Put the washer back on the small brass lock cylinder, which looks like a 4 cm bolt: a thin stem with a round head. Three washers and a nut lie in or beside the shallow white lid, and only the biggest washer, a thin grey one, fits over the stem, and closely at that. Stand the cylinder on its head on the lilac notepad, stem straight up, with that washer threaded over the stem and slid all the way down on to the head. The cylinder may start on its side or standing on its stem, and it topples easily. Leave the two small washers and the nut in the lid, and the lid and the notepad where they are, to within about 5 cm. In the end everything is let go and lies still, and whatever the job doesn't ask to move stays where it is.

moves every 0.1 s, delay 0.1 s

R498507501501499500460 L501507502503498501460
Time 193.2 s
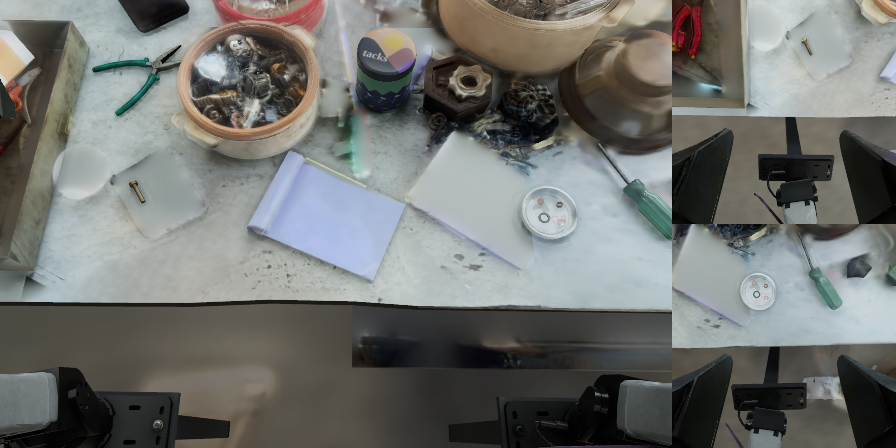C568 R593602319503587550600499496087 L413604323502588547600498499087

R496514501502497500460 L503514504506496501460
R493526502504495500460 L505524506511492502461
R490527503509493500478 L508524511518489504483
R485534507513490500485 L509530517526485505490
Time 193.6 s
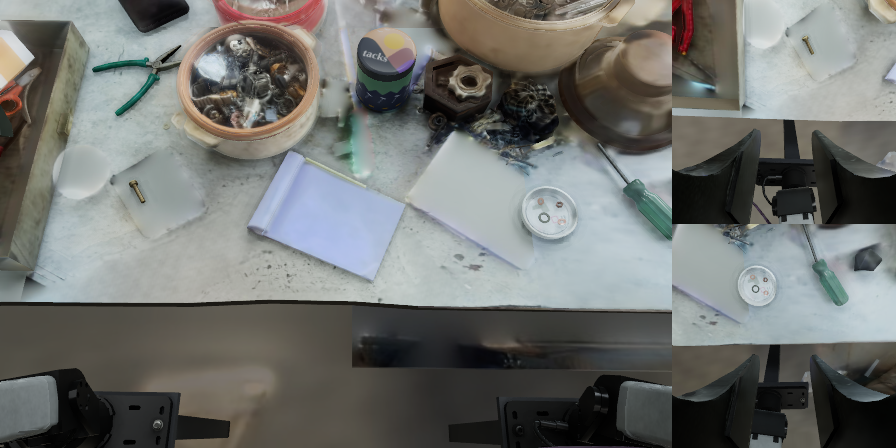C568 R592611318502589546600500496036 L414613322501588547600498502037

R481539512516487500500 L508535525532481506500
R479545517517486501500 L507539532535478507500
R479545521519485501500 L505536538538476507500
R479544523520485501500 L504532541540474508500
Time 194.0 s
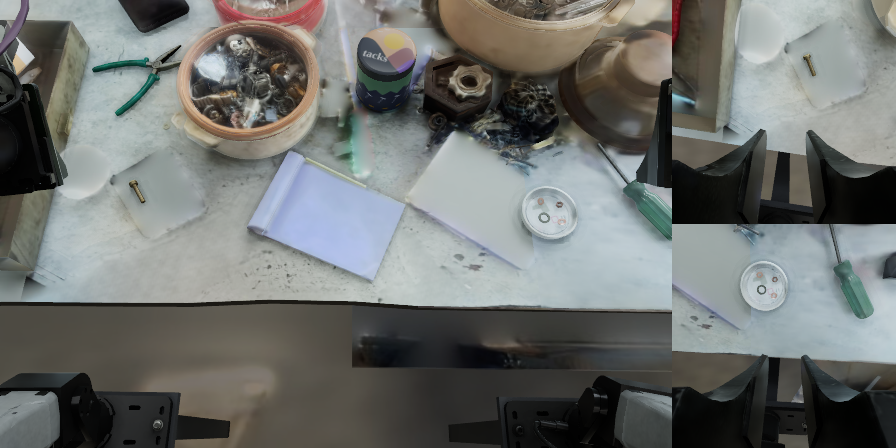C568 R587630316496587549600501505027 L420633321488578561599504513032

R479543524521485501500 L503529541542473508500
R480537525521485501500 L502522538542473508500
R482533525521486502500 L500515536541474507500
R485524525519488502500 L498509532536477505500
